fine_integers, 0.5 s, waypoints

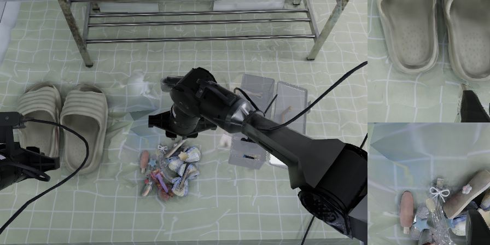R 319 56 87, 7 10 -99, 0 -99 -10, 16. L 237 336 168, 50 0 -86, 2 -100 1, 20. Camera 9 49 761, 45 0 -89, -1 -100 0
31940,5622,8654,-30387,75,-1096,1566,23714,33561,16776,30290,271,8207,2005

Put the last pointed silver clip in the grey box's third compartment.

30134,9953,5466,-30358,1344,-1028,1904,23714,33561,16776,30297,255,8210,1944
